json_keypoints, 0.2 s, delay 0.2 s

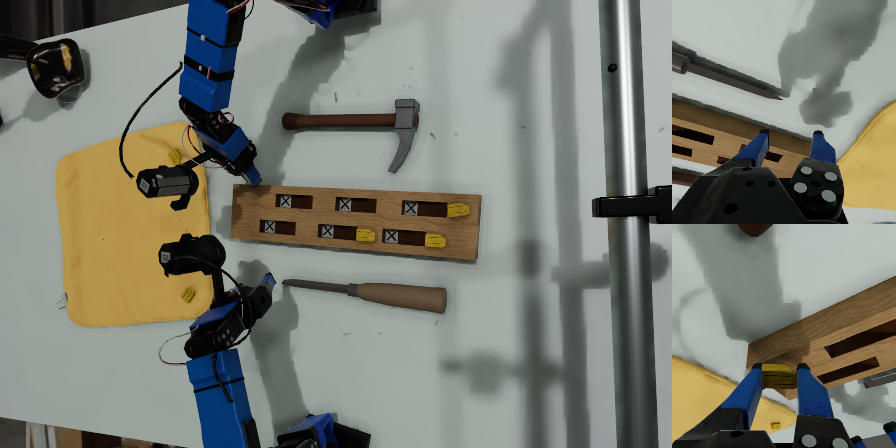R 123 -73 72, 20 37 -91, -84 55 4, 25. L 97 87 81, 12 -31 -94, 93 37 -1, 41. Camera -273 -21 699, 38 2 -93, -92 -3 -38
{"right": {"points": [99.8, -117.2, 181.5, 142.3, -85.1, 71.6, 104.5, -60.5, 73.4]}, "left": {"points": [83.2, 124.1, 193.9, 125.8, 98.2, 80.5, 68.9, 75.3, 80.9]}}

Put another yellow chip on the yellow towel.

{"right": {"points": [154.1, -117.3, 171.2, 197.8, -76.7, 66.6, 183.0, -63.3, 67.5]}, "left": {"points": [37.8, 100.8, 194.8, 73.8, 68.2, 80.7, 12.6, 57.8, 81.3]}}
